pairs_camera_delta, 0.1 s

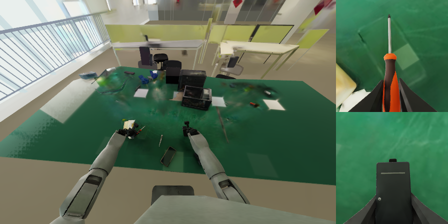R 186 199 983, -12 9 99, 98 -17 14, 43. L -318 216 973, 35 16 92, 78 49 -38, 22. Base. Camera 959, 0 -63 -78

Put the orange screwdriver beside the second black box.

R: position x=-16 y=-2 z=+3 rotation rx=+0.1 ry=+2.0 rz=+1.3 grip=-43 | L: grip=-22 | base forward=+0 left=+0 turn_left=+0.0
